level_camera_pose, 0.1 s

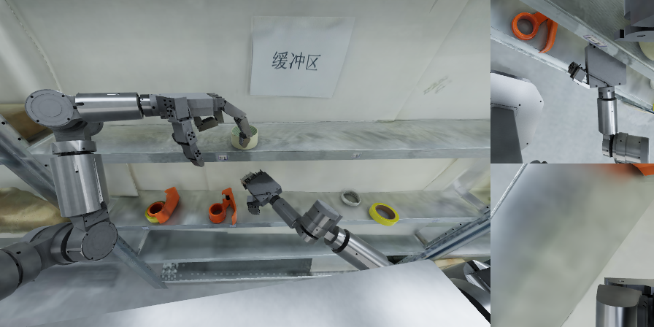R 48 581 459, -1 99 15, 3 15 -99, 106, tips -59 -36 150, -94 -157 147, -69 -176 144, -6 -90 63. L -67 230 329, 18 91 -36, 67 16 73, 102, tips -59 58 143, -83 172 130, -62 199 127, -11 105 32. Base. Head -8 40. Camera 692, 0 64 77, 100 -1 0
R512645365499599515503515401106t500500500i500500500m500500500r500500500 L483557332518591464567516573102t500500500i500500500m500500500r500500500 B500500500 E500500

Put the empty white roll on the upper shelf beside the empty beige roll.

R526646363502599510481511402109i500501500r500500501 L483557332518591464567515573105t500501500
